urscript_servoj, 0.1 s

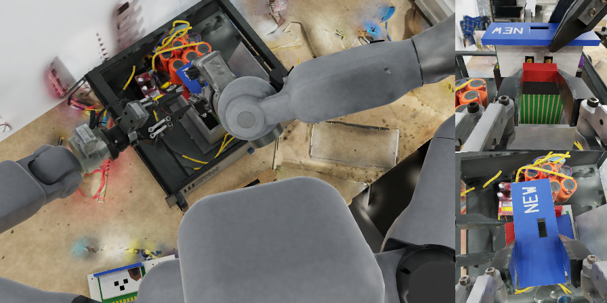R joints -138 -58 99 121 141 -13 62, 448 12 234, 49 19 -85, 43 -90 5, 42. L joints 154 30 -77 -106 -67 -34 9, 446 52 206, 42 -88 -20, -90 -43 0, 31. Camera 4 45 1293, 28 -5 -96, -19 -98 0
servoj([-2.4073, -1.0150, 1.7234, 2.1098, 2.4528, -0.2272, 1.0852]) # right
rq_move(135) # right
servoj([2.6930, 0.5274, -1.3452, -1.8434, -1.1664, -0.5926, 0.1539]) # left
rq_move(164) # left

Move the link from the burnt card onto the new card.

rq_move(255) # right
servoj([2.6943, 0.5408, -1.3502, -1.8429, -1.1704, -0.5858, 0.1446]) # left
rq_move(255) # left
